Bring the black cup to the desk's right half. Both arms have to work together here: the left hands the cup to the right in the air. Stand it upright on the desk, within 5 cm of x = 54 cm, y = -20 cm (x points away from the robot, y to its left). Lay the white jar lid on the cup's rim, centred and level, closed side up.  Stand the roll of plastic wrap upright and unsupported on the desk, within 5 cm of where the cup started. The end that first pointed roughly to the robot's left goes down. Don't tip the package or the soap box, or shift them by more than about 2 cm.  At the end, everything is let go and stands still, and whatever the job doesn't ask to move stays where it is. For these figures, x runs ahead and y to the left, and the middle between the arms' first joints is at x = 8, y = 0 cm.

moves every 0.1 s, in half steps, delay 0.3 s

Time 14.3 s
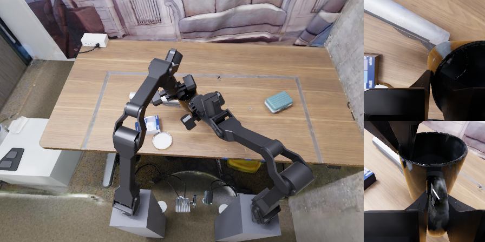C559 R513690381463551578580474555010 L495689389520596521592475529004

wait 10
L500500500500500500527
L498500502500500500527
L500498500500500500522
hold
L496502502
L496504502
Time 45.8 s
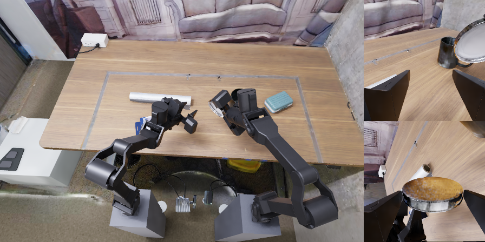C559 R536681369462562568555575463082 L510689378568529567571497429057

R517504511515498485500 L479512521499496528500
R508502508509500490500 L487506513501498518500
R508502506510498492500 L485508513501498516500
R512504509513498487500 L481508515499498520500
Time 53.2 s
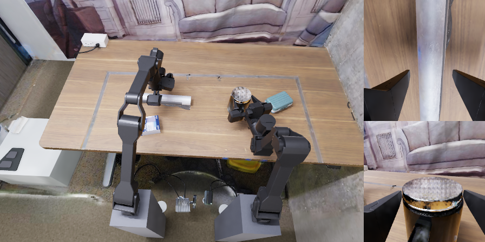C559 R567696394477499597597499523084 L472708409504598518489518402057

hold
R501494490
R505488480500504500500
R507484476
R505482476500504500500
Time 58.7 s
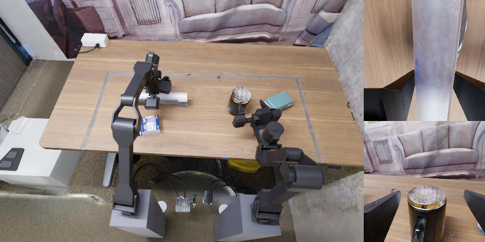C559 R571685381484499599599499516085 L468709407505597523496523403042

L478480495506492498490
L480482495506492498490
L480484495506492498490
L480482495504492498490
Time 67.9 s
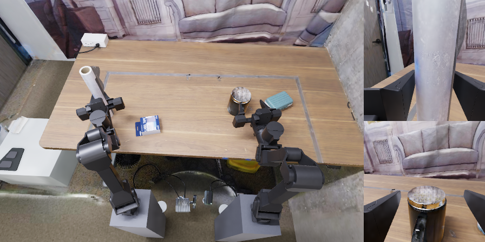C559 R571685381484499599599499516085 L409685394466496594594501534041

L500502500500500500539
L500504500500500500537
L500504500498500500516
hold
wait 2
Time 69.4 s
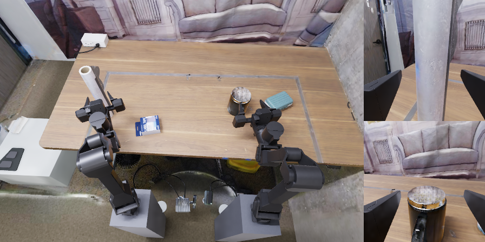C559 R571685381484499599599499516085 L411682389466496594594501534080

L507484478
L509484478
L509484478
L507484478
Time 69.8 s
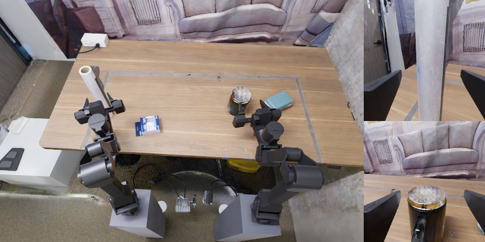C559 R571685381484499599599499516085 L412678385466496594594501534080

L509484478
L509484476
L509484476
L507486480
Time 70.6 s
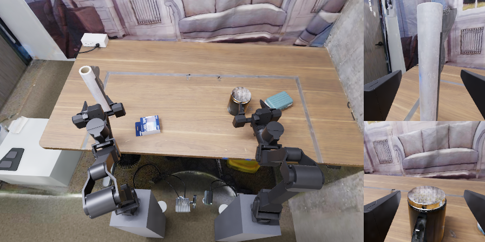C559 R571685381484499599599499516085 L415671376466496594594501534080

hold
hold
hold
hold
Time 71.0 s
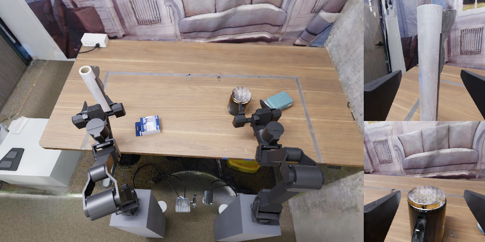C559 R571685381484499599599499516085 L416671376466496594594501534080

hold
hold
hold
hold
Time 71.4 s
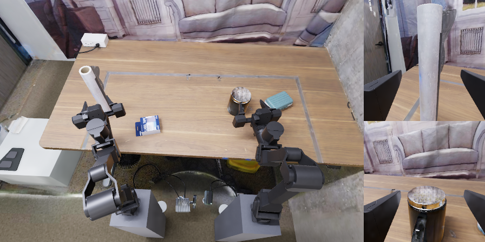C559 R571685381484499599599499516085 L416671376466496594594501534080

hold
hold
hold
hold
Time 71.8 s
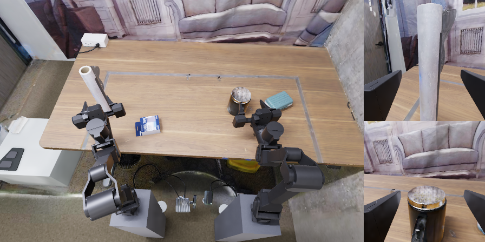C559 R571685381484499599599499516085 L416671376466496594594501534080

done
